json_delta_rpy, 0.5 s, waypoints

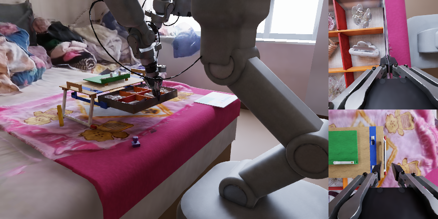R 547 -137 256, 35 0 -94, 0 -100 0, 31. L 281 80 115, 0 -28 -96, -100 -1 1, 2. Camera -461 948 466, 59 -73 -33, -78 -63 0

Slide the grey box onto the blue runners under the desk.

{"right": {"position": {"x": 0.0, "y": 0.2, "z": 0.0}, "grip": 0.32}, "left": {"position": {"x": 104.0, "y": 0.7, "z": -1.5}, "rotation": {"roll": 0.1, "pitch": -0.5, "yaw": 0.1}, "grip": 0.00}}
